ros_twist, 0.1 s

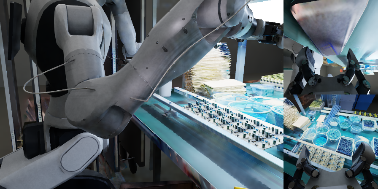R 454 -448 326, 90 36 -24, 37 -93 0, 126. L 316 280 24, -10 -30 -95, 95 -31 0, 97. Camera -72 -983 334, 32 92 -23, 94 -33 0

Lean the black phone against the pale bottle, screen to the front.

right_twist: {linear: {x: 0.000, y: 0.000, z: 0.000}, angular: {x: 0.00, y: 0.00, z: 0.00}}
right_gripper: {position: 0.126}
left_twist: {linear: {x: -0.002, y: 0.002, z: -0.030}, angular: {x: 0.00, y: 0.00, z: 0.00}}
left_gripper: {position: 0.098}
